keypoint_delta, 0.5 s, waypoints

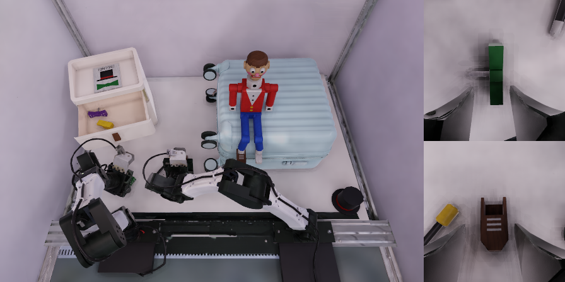R -159 935 461, 2 34 94, 100 2 -3, 57. L -382 943 372, 20 87 45, 90 1 -43, 40. Camera 971, -3 85 52, 100 4 0

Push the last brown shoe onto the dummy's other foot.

R505513502495506498504503499 L500500500497500500506500497
